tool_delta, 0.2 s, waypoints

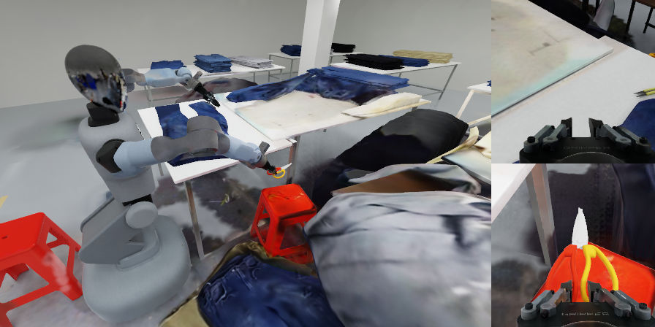R 163 706 989, 49 73 48, 70 0 -71, 20. L -189 466 1455, 74 65 -18, -23 0 -97, 23. Camera 635, 0 55 84, 100 0 0

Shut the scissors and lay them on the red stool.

R484498525500501501480 L500500500500500500501
